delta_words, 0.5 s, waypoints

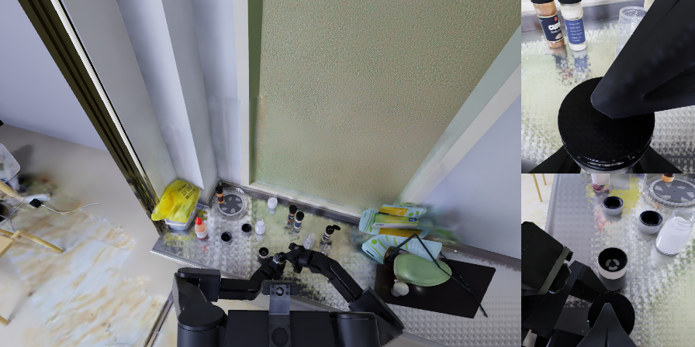R 134 1145 468, -77 52 36, 43 2 90, 0. L 130 1213 475, 60 41 69, 76 -1 -65, 37. Camera 1275, 2 77 64, 100 -3 0

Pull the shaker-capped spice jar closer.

R right 58 up 21 near 20 ccw 2 tipright 2 open 13 L tipaway 0 close 13
